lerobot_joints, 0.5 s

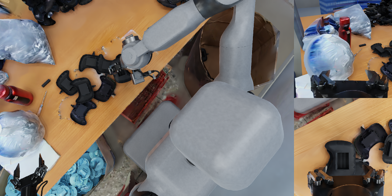R joints -109 -59 71 120 13 -10 -44, 428 -87 90, 30 9 -95, 40 89 21, 88. L joints 134 -29 -104 -115 -67 34 31, 414 436 173, 75 -33 -58, -39 -92 2, 88. Camera 130 64 1108, 11 -13 -99, -74 -67 0
{"right_j1.pos": -109.0, "right_j2.pos": -58.5, "right_j3.pos": 71.4, "right_j4.pos": 120.3, "right_j5.pos": 13.1, "right_j6.pos": -10.3, "right_j7.pos": -43.9, "right_grip.pos": 100, "left_j1.pos": 134.1, "left_j2.pos": -28.8, "left_j3.pos": -104.1, "left_j4.pos": -115.2, "left_j5.pos": -66.8, "left_j6.pos": 33.6, "left_j7.pos": 31.2, "left_grip.pos": 100}

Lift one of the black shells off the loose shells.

{"right_j1.pos": -115.8, "right_j2.pos": -59.2, "right_j3.pos": 69.6, "right_j4.pos": 116.1, "right_j5.pos": 9.6, "right_j6.pos": -10.3, "right_j7.pos": -39.4, "right_grip.pos": 100, "left_j1.pos": 134.1, "left_j2.pos": -28.8, "left_j3.pos": -104.1, "left_j4.pos": -115.2, "left_j5.pos": -66.8, "left_j6.pos": 33.6, "left_j7.pos": 31.2, "left_grip.pos": 100}
